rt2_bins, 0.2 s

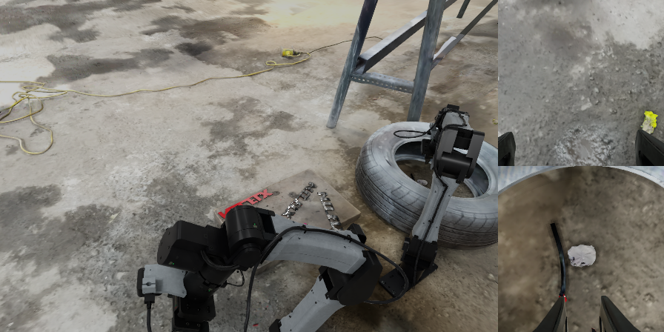R 243 -610 127, 18 -27 -95, -75 -66 5, 24. L 91 458 310, 20 53 -83, 94 -35 0, 79. Camera -250 505 916, 66 -41 -63, -53 -85 0

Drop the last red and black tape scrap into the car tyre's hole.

0 129 137 146 126 128 130 192 128 128 128 128 128 128 46
